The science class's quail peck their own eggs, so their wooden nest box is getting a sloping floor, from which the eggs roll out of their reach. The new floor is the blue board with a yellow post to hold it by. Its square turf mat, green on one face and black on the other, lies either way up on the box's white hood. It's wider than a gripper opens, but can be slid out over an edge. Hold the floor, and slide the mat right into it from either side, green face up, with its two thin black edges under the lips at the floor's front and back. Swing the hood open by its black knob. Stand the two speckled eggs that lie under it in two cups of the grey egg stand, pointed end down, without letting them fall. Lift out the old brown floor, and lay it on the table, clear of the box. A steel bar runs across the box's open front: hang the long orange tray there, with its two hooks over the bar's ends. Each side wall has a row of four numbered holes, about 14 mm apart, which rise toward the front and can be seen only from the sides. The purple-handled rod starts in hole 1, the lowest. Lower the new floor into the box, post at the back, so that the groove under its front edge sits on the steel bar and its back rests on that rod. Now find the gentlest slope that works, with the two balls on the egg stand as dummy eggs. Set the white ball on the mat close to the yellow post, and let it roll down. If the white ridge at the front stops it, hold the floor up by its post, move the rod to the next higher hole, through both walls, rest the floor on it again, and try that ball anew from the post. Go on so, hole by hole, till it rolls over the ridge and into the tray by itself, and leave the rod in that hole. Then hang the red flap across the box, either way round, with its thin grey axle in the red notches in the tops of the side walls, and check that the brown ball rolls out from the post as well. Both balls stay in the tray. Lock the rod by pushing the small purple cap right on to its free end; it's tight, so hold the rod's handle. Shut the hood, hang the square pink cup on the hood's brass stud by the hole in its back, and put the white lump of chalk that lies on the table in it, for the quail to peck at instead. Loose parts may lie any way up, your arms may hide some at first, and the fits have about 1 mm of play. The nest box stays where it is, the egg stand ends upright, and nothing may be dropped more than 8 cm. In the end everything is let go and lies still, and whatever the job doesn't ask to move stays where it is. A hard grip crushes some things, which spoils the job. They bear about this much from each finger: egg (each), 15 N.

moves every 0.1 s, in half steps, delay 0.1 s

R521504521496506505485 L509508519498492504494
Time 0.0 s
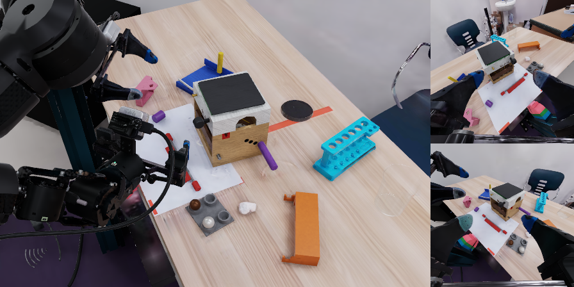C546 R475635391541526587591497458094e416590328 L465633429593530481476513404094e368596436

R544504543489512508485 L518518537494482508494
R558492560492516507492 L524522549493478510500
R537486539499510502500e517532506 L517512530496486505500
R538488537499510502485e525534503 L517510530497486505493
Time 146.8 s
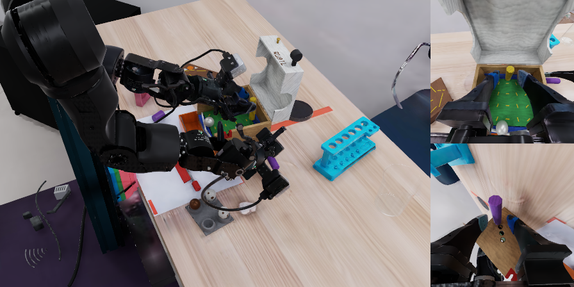C546 R528678418540564566431568476029e458622375 L520661442584548526529501404027e425624437

R503500499500502500478 L503498499498500499480e505500509
R500500500500502500484 L503498499501500498487
R502500501500500500484 L503498499501500498487
R500500500500500500484 L503498499500500500487
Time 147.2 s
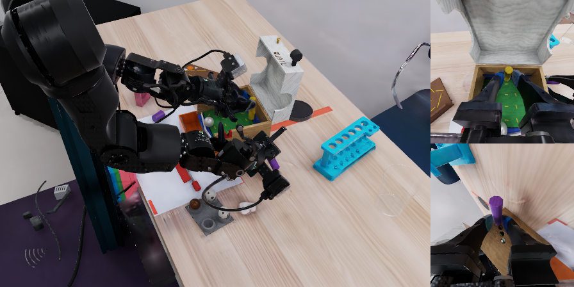C546 R528678418540563566431569476016e459622375 L520661442584548526529500404014e426624438

hold
hold
hold
hold
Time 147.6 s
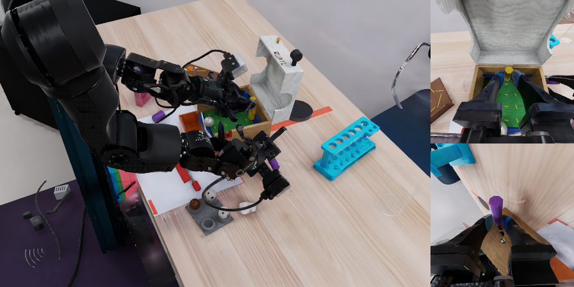C546 R528678418541563566431569477016e459622375 L520661442584548526529500404014e426624438

L496490500502500492490
L489482499506500483490
R503500488 L486480498507500479490
R509500476 L485482500506500483490
R512502466 L485484500505500485490
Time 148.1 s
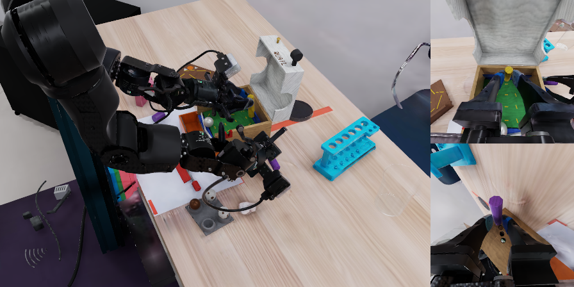C546 R529678417541563566431569476016e459622374 L519658442588539527529500404014e423624438

R512500466 L485486500505500485490
R514502451 L489492499504500491490
R520502439 L494498499
R523500431 L497498501
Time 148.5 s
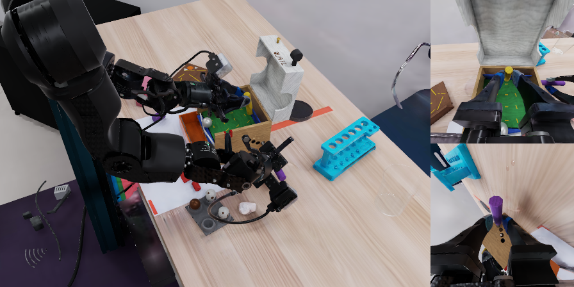C546 R531678409540563566431569476016e461622370 L517656441591532528529500404014e420624437

R522500433 L497496501
R522500433e525494483 L497496501
R523502431e529492485 L497496501
R524502434
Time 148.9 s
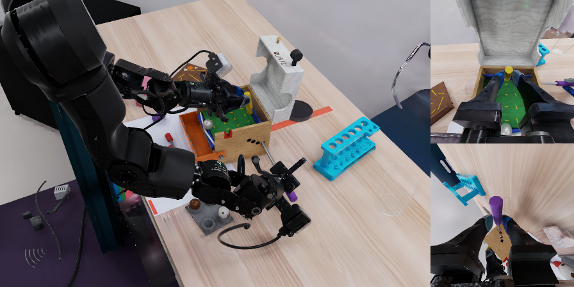C546 R536678395540563566431569476016e466621364 L517656441591531528529500404014e420624437

R524500434
R523500436
R520500439 Le502500510
R513500462 Le502500510
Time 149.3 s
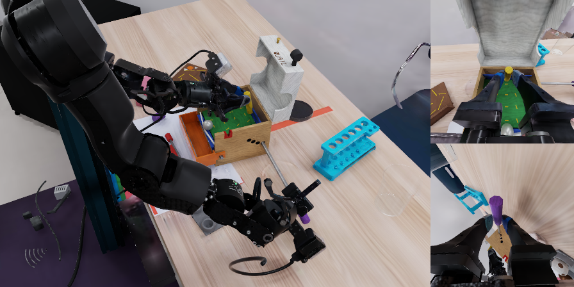C546 R540679382540563566431569476016e472618358 L517656441591531528529500404014e420624437

R509500471 L500502504
R509498476
R510498474
R508496488
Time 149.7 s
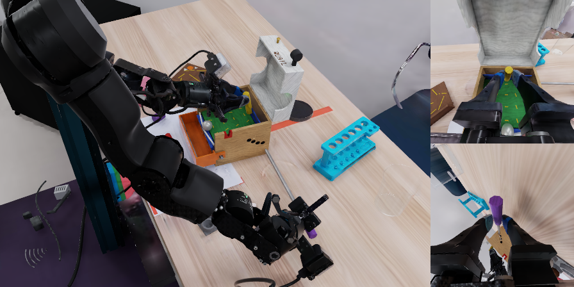C546 R542679375541563566431569477016e477615355 L516656441591531528529500404014e420624438

R503498499
R492494498
R486492496
R484492497
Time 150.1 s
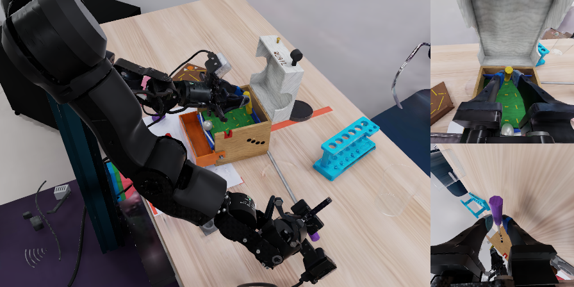C546 R542678373541563566431569476016e478615354 L517656441591531528529500404014e420624438

R483494499e476514513
R489494499e487510514
R495498506
R494500513
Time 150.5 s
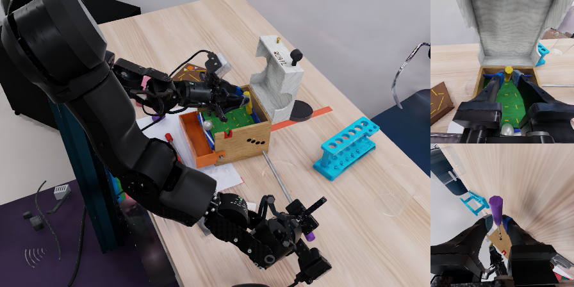C546 R540677373541563566431569476016e474617355 L517656441591531528529500404014e420624438

R492502516
R494502508
hold
R496502500
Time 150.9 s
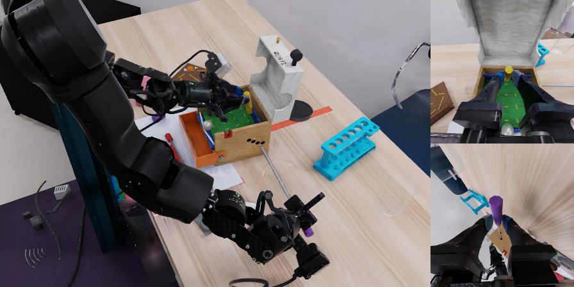C546 R540676375541563566432569477016e472618356 L517656441591531528529500404014e420624438

R496502500
R497502501
hold
hold
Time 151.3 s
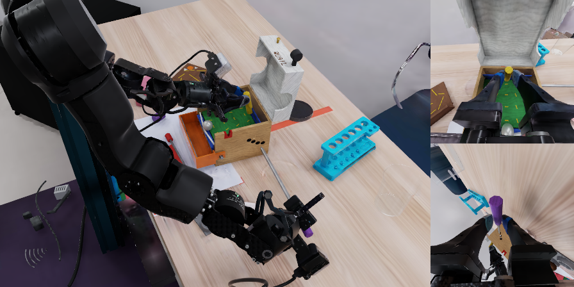C546 R539677375541563566431569476016e472618356 L517656441591531528529500404014e420624438

hold
R499504502 L503500495
R498506504 L502500490
R495504511 L503500488
R497500521 L502500490
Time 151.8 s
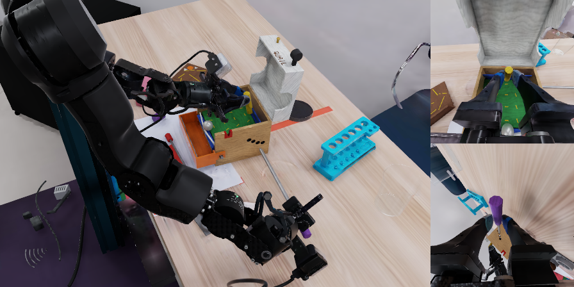C546 R539678375540563566431568476016e472618357 L517656441591531529530501405014e420624438

R497498516 L502498490
R496500509 L502498490
R496500509 L502498490
R495502515 L502498490
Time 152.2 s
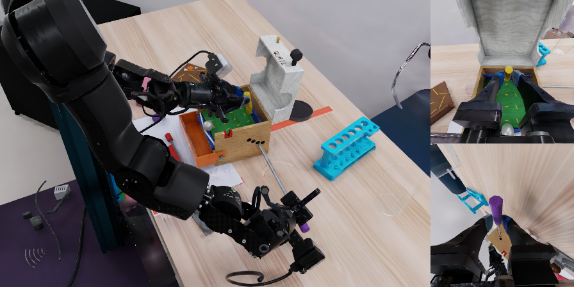C546 R538677378541563566431569477016e471619358 L517656441591531529530501405014e420624438

R493502514 L502498492
R494500513 L502500492
R494500513 L501500494
R498500510 L501500494
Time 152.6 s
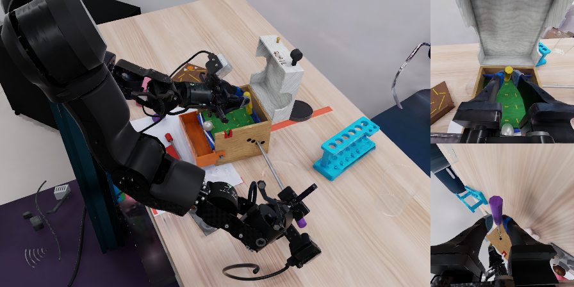C546 R537677381541563566431569477016e469620360 L517656441591531529530501405014e420624438

R497500505
hold
hold
hold
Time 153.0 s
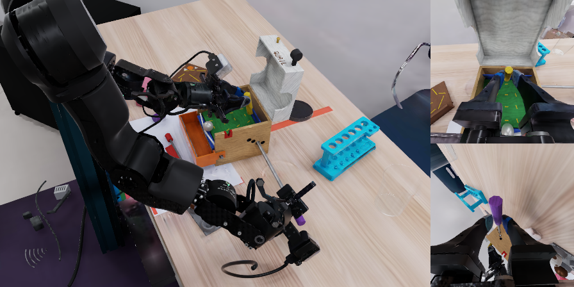C546 R537677382541563566431569477016e468620361 L517656441591531529530501405014e421624438

R491500524 L502504501498500504490
R483500550 L504506502497500505490
R478500567 L507506503497500507490
R479500563 L508506502496500509490
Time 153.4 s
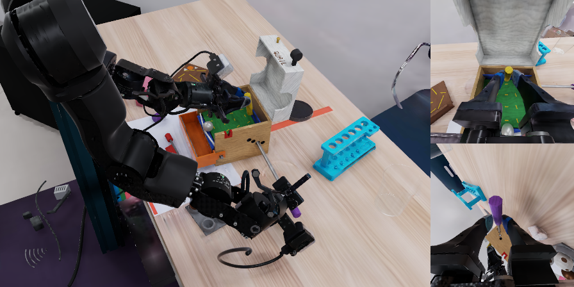C546 R535678388541563566431569477016e465621364 L517657441590533528530501405014e421624438

R481498555 L505504503497500505490
R482500547
R488500536
R493500519e492502494
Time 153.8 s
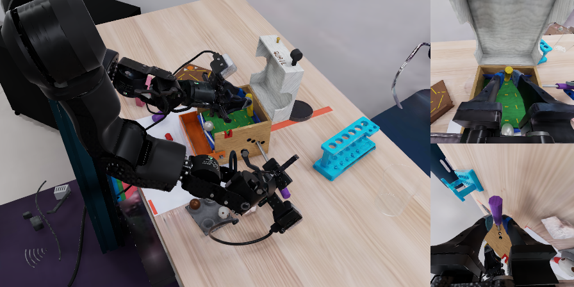C546 R531677399541563566431569477016e461622370 L518657441589536528530500405014e422624438

R494500517e492502489
R493500514
R492500516
R492500516
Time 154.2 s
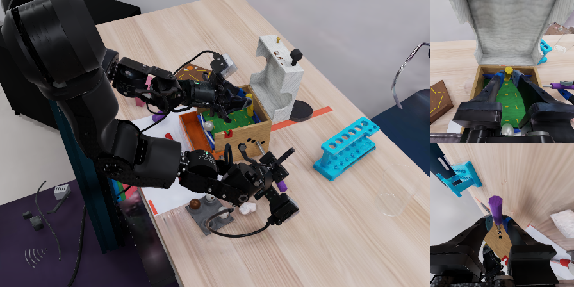C546 R530677403541563566431569477016e459623370 L518657441589536528530500405014e422624438

R493500514
R493500514
R495502515
R496500514e499502493
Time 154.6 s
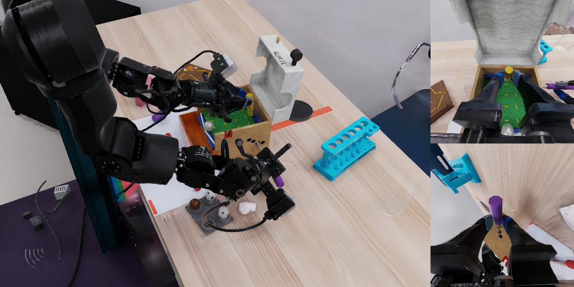C546 R529677406541563566431569477016e458623372 L518657441589536528530500405014e422624438

R497500507e500502491
hold
R500500496
R500502496
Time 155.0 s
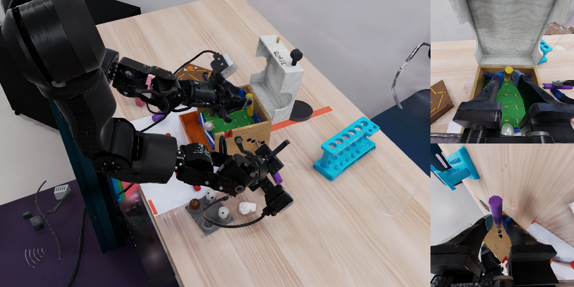C546 R528677408541563566431569477016e457623371 L518657441589536528530500405014e422624438

R500502496
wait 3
R497500507
R496500514499498502490
R496500514
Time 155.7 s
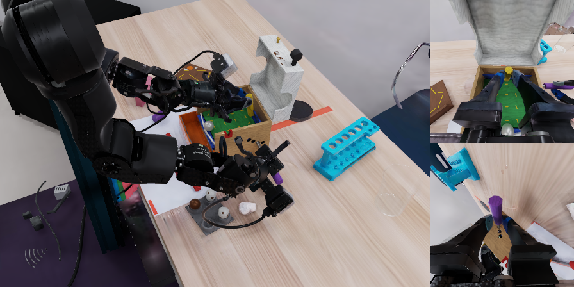C546 R528677407541563566431569477016e457623371 L518657441589536528530500405014e422624438

R495500515
R493498519
R493498519
R493500519
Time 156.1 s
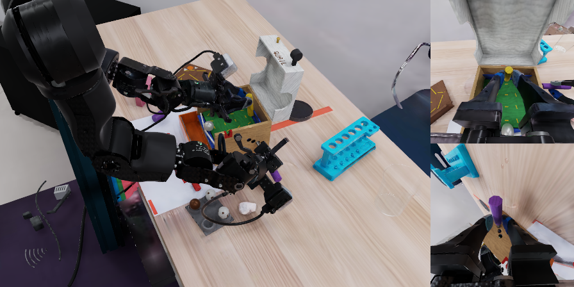C546 R528677409540563566431569476016e457623372 L518657441589536528530500405014e422624438

R493500519
R493500519
R496500514
R496500509
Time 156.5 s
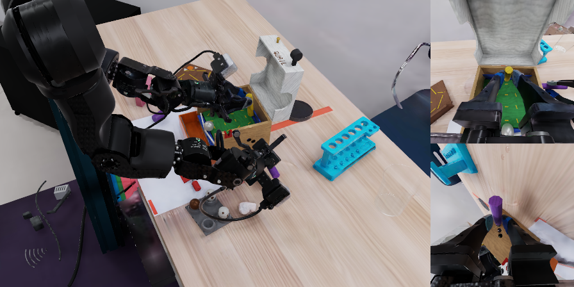C546 R527677411540563566431568476016e456623373 L518657441589536528530500405014e422624438

R499498506
R497500507e501500494
R497500507
hold
hold
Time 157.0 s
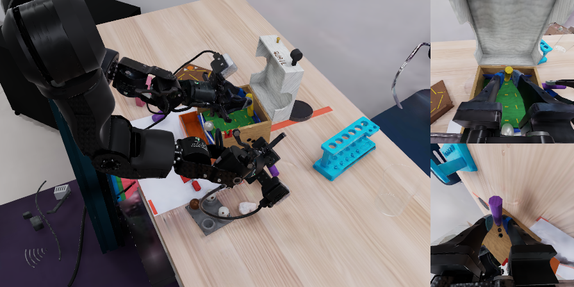C546 R527677412540563566431569476016e456623373 L518657441589536528530500405014e422624438

hold
R496500509 L502502501498500504490
R494500517 L503506504499500506490
R493500519 L505504504
R493500519 L503502504498500504490
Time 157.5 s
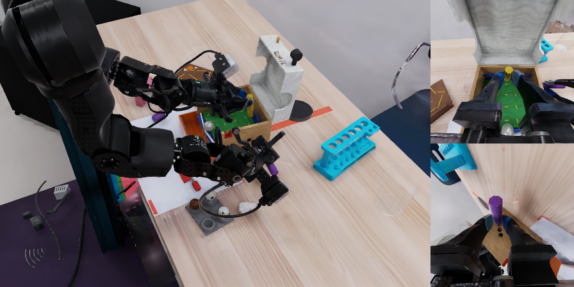C546 R526677414540564566431568476016e456623373 L518658441588539528530500405014e423624438

R494500517 L501504503
R494498517 L504502502498500504490
R496498514
R498500510 L504502502500500504490
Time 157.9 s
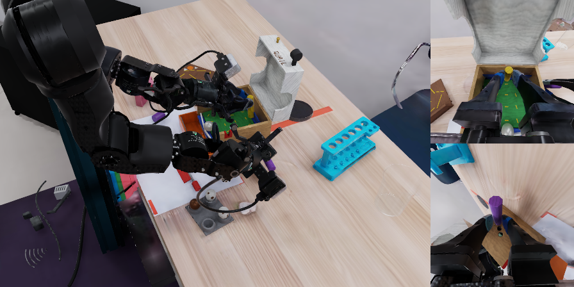C546 R525677416540564566431568476016e455622375 L519659442587541527530500404014e424624439

R497500505 L502506501499500506490
R500500504501500498514 L503502504498500504519
R500500504501500498514 L501500503500500500519
R500498504501500498511 L500500500500500500514
